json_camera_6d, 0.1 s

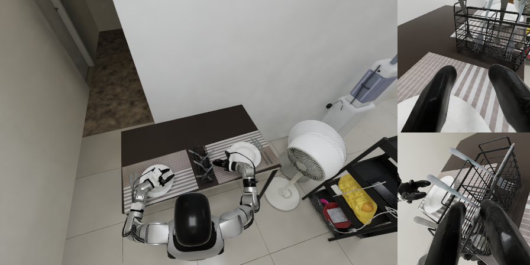R 95 169 1002, -84 -10 53, 54 -13 83, 13. L -162 231 1006, 73 -36 58, 67 57 -48, 32. Camera 1061, -3 -62 -79
{"right": {"position": [0.095, 0.169, 1.002], "rotation": [0.013, -0.987, -0.162, 0.541, -0.130, 0.831], "gripper": 0.013}, "left": {"position": [-0.162, 0.231, 1.006], "rotation": [0.161, -0.734, -0.660, 0.665, 0.575, -0.477], "gripper": 0.032}}

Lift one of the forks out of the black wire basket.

{"right": {"position": [0.095, 0.169, 1.003], "rotation": [0.009, -0.987, -0.162, 0.543, -0.131, 0.829], "gripper": 0.010}, "left": {"position": [-0.162, 0.231, 1.006], "rotation": [0.161, -0.733, -0.661, 0.665, 0.575, -0.476], "gripper": 0.032}}
